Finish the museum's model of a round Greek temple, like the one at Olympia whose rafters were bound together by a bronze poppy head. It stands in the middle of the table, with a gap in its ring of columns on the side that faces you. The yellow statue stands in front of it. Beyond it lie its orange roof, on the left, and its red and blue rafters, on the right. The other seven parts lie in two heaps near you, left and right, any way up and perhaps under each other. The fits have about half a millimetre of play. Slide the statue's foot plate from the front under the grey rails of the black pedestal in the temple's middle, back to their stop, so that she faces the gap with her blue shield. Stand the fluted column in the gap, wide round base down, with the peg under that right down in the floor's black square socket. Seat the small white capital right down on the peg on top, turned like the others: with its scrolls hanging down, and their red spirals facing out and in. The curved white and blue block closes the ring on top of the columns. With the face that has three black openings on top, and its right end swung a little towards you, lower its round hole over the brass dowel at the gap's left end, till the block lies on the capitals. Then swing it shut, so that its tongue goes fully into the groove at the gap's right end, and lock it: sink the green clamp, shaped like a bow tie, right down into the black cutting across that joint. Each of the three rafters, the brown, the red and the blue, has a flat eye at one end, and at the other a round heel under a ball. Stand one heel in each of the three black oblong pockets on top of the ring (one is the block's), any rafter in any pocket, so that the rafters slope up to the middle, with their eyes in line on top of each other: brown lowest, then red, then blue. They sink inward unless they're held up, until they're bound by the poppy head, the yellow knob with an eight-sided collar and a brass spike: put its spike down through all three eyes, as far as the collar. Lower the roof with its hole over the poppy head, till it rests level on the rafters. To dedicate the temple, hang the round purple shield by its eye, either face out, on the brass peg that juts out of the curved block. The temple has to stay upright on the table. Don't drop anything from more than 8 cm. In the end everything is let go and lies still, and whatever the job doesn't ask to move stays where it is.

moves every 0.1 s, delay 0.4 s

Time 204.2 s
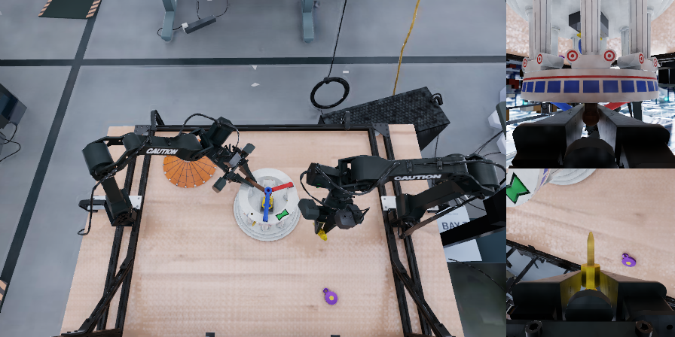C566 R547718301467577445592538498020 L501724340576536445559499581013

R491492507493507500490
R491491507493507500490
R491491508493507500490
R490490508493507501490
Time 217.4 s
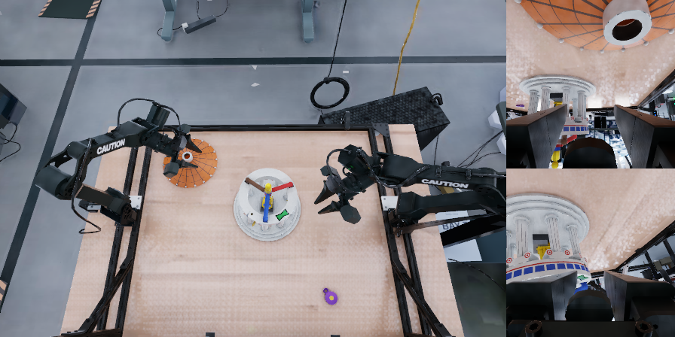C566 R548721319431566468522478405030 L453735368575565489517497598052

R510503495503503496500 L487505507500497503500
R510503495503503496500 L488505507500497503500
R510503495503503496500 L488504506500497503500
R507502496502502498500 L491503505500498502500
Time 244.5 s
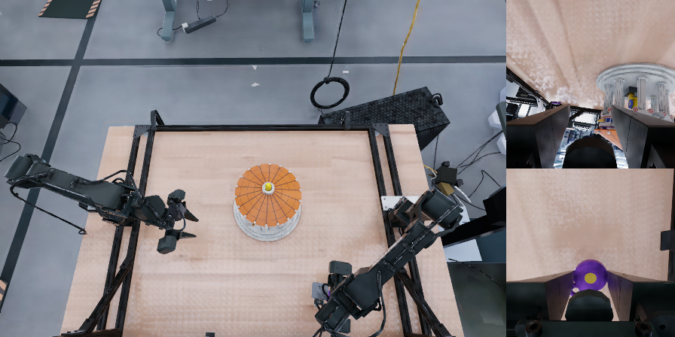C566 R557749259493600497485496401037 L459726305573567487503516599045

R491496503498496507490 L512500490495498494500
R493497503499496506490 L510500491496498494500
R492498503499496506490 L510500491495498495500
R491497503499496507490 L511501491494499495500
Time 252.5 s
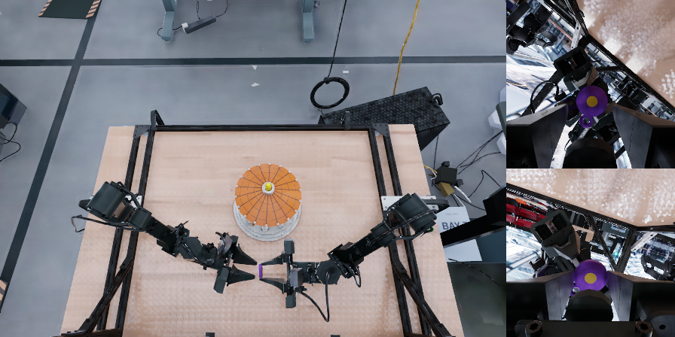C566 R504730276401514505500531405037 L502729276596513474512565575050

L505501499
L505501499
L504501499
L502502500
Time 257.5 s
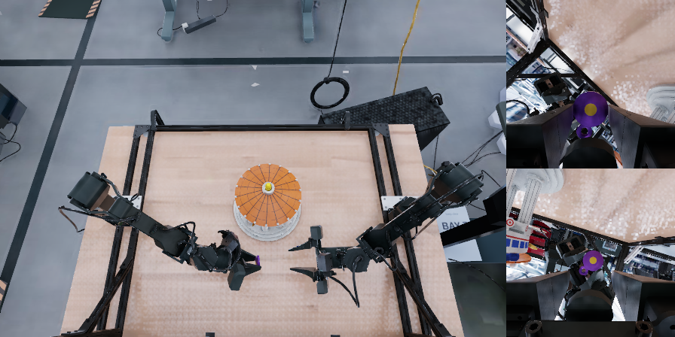C566 R527728285405532502508529405047 L503731282590544494473566570037

R512500510498500495500 L499499503500496504490
R512499509498500494500 L499499503500496504490
R512499509498500494500 L499499503500496504490
R510500507499500495500 L499500503500496503490
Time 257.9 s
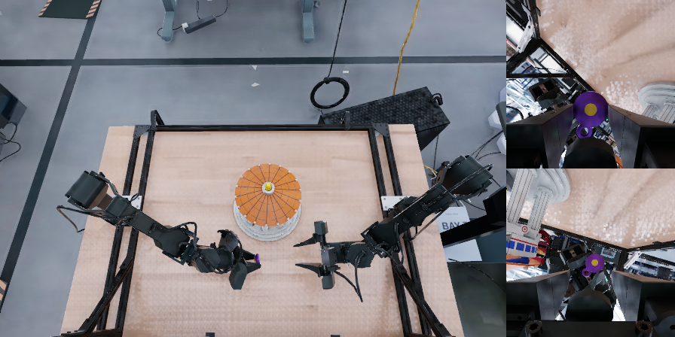C566 R531728288408538502509527404047 L503731283588548499466564569037

R510499507498500496500 L499500503500496503490
R512500508498500495500 L499500504500495504490
R512499509497501494500 L498500504500495505490
R512499509498501494500 L498499504501495504490
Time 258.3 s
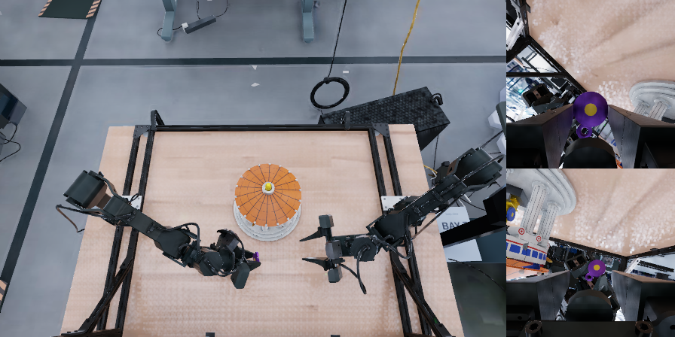C566 R535727291411545501511524404047 L502731284585553504459562567037

R512499510498501494500 L498501504501495504490
R512499509498500494500 L498501503501495504490
R507498505498500496500 L499500502500497503490
R507499505497501496500 L499500503501497502490
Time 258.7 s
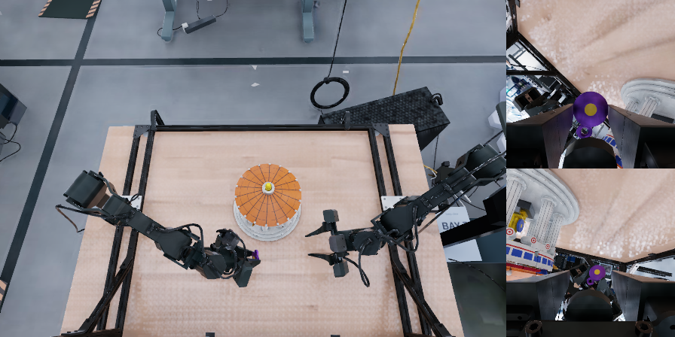C566 R540727295414552500512520403047 L502731286581558510451559564037

R509498507497501496500 L499501504501495503490
R512499509497501494500 L498501505501494504490
R512499509497501494500 L498500505502494504490
R512499509497501494500 L498500504502494504490
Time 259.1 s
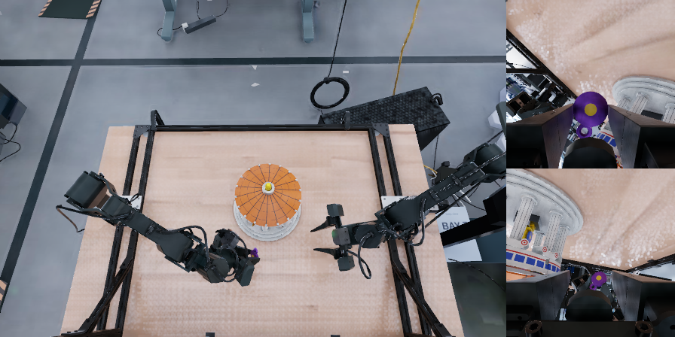C566 R544727298418557499512517402047 L501731287578561514445556562037

R510499506497501495500 L499500504501495503490
R510499507497501495500 L499500504501495503490
R511498508496502495500 L498500504502495503490
R512499509496502494500 L498500505503494504490
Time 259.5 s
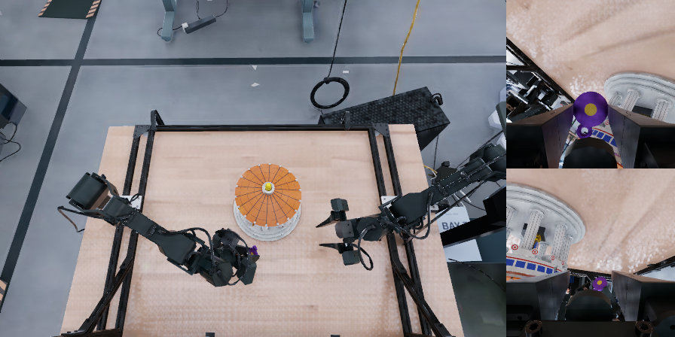C566 R549727301423564498512511401047 L501731289573564523437551559037

R512499508496502494500 L498500505503494504490
R512499509496502494500 L497501505503494504490
R509499506497501496500 L498500504502495502490
R509499506497501495500 L499500505503495502490
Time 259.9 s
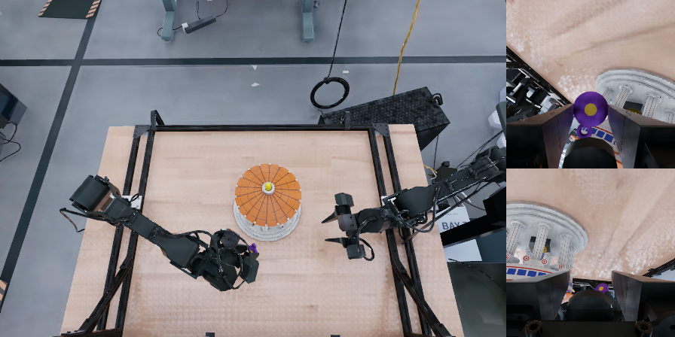C566 R554726304428569496510506401047 L500731291568567529431546555037

R510499507497501495500 L499500505504494502490
R512499509496502494500 L497501505504494503490
R511498508496502495500 L497501505503494502490
R510498507497502495500 L498500505503495502490
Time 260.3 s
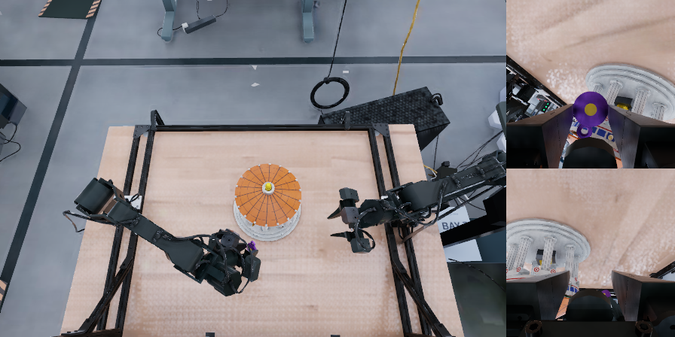C566 R558726307433574495508500400047 L499731293563568537425542551037

R508499505498501496500 L499500504503496502490
R504499503 L498500506505494502490
L497500508506493502490
L497500509507492502490
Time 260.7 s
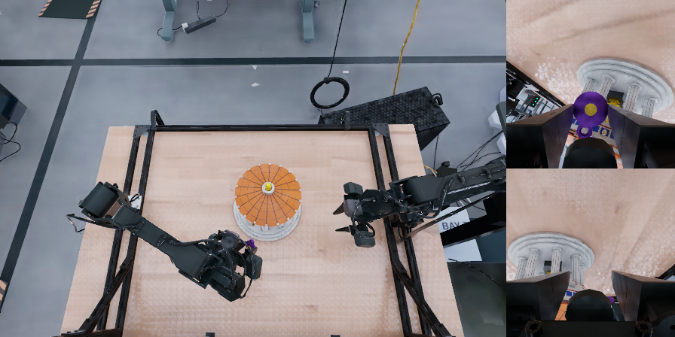C566 R562726311439579493504494400047 L498732295557568545420536547037

L498500507506493502490
L499501506504496501490
L500501506502498500490
L501502505502499500490
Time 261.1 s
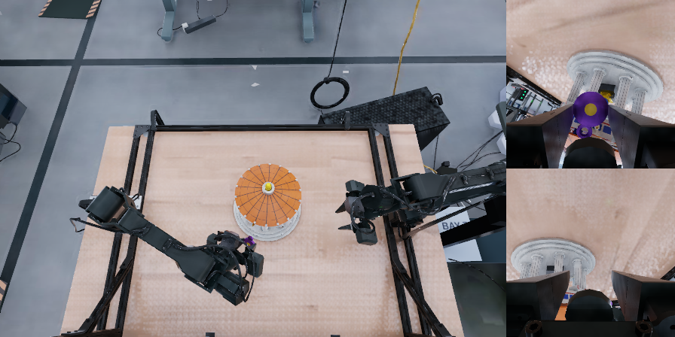C566 R563726311441580492504493400047 L497732298551566555415530542037

L501501505502498500490
L501502505502498501490
L501500505
L501500504502499500490
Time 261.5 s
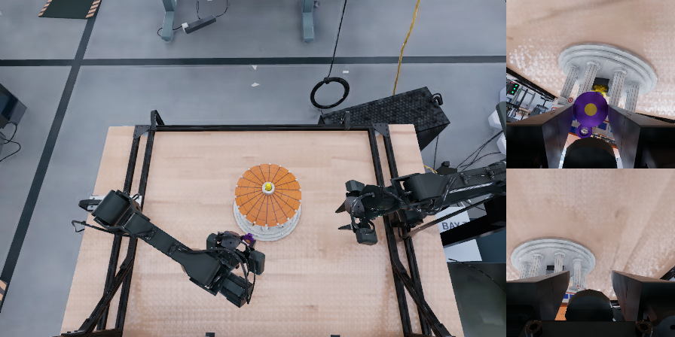C566 R563725311441580492504493400047 L497732300548564560413528540037

L501502504502498500490
L501501505502498500490
L501502505
L501501504502499500490
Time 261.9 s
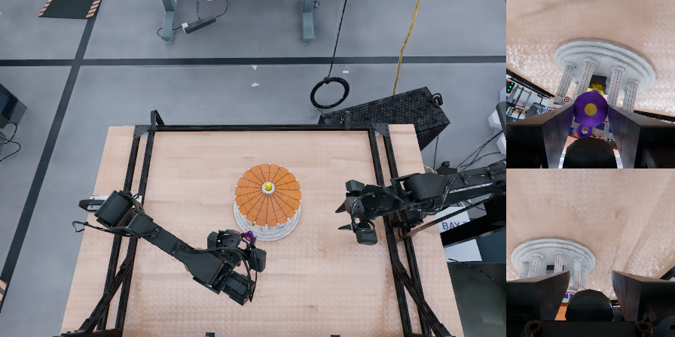C566 R563725311441580492504493400047 L497733302546563563411526539037

L501502505502498501490
L500501503
L500500501
hold
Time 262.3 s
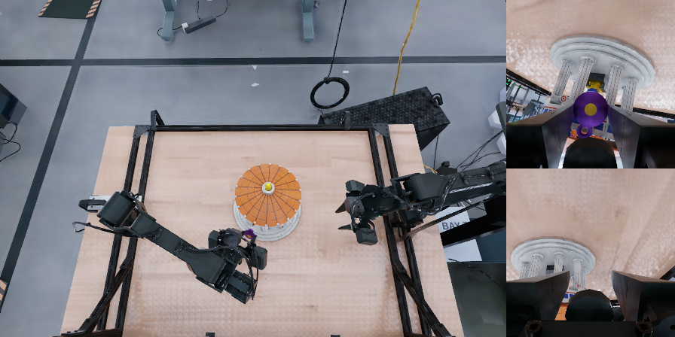C566 R563725311441580492504493400047 L498733304544562565411525537037

hold
hold
L502502504500500499490
L503503508
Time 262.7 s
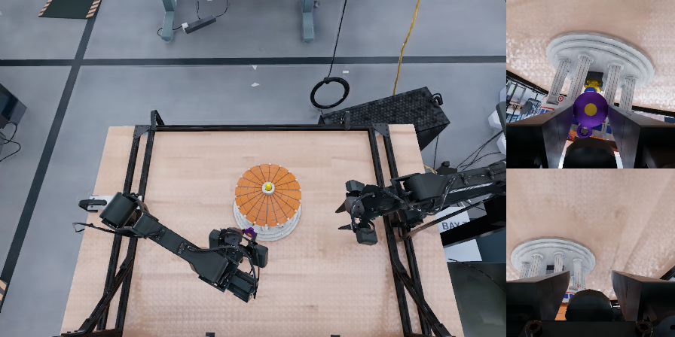C566 R563725311441580492504493400047 L498734305543561566410524536037

L502502508499499499490
L502501506
L502501505
L502501505
L501501503
L502501503
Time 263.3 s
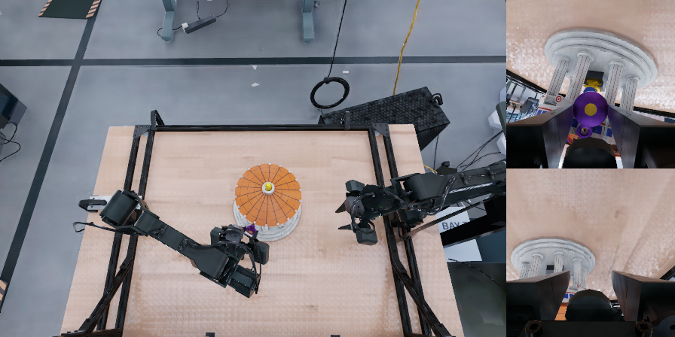C566 R563725311441580492504493400047 L499734307544561566410526535037

L502501503
L502502504
L502501504
L501500502
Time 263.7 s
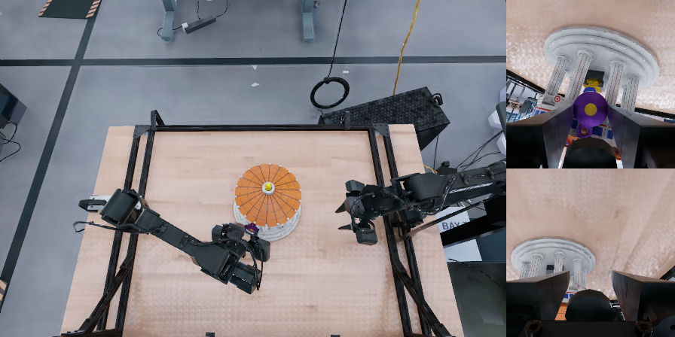C566 R563725311440580492504493400047 L500735309544561566410526535037

hold
hold
hold
L500500501501500500514
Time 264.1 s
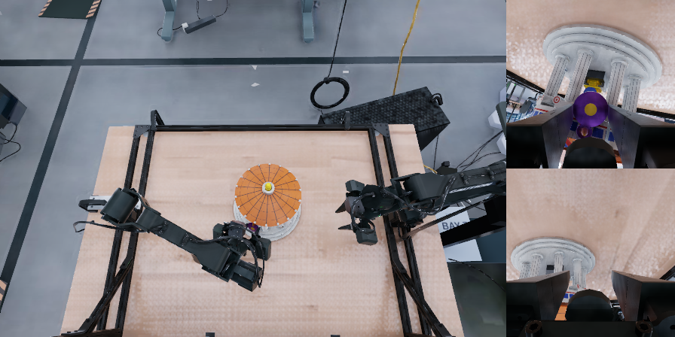C566 R563725311440580492504493400047 L500735310544561566410526536037

L500500501500500500511
L500500501500500500510
hold
hold
hold
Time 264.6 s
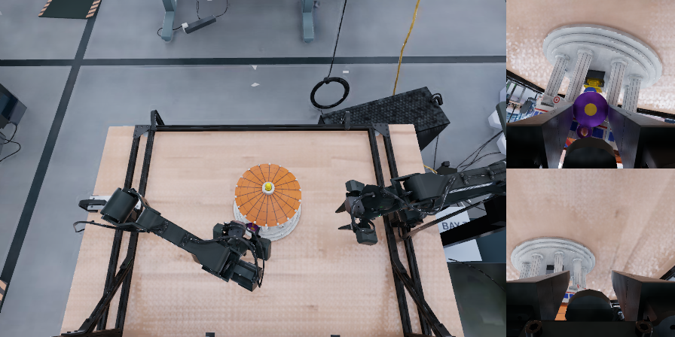C566 R563725311440580492504493400047 L500735310544561566410526535046

L495493492
L490487485
L481485486498505502500
L474488492497509504500
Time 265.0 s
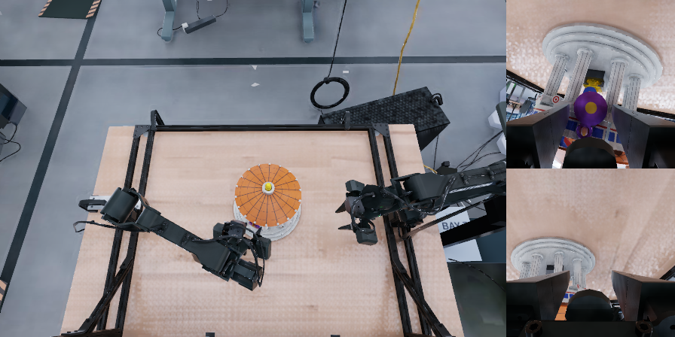C566 R563725311440580492504493400047 L500735310543561566410525536047

L471494499497514505500
L472497504497515505500
L483499504498510504500
L486499503498509502500
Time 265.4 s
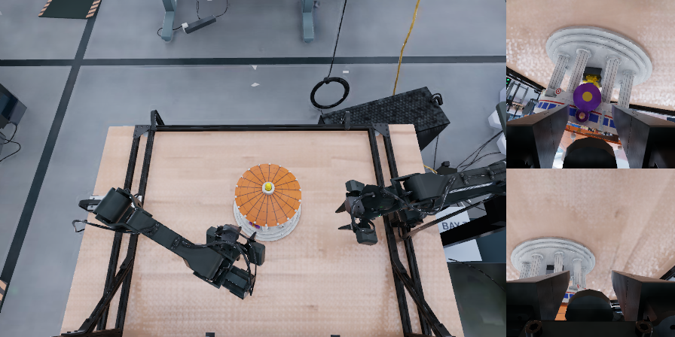C566 R563725311440580492504493400047 L494730305546563562412524541047

L484499503498510501500
L483500504499511502500
L491499501500506501500
L492499501500505501500
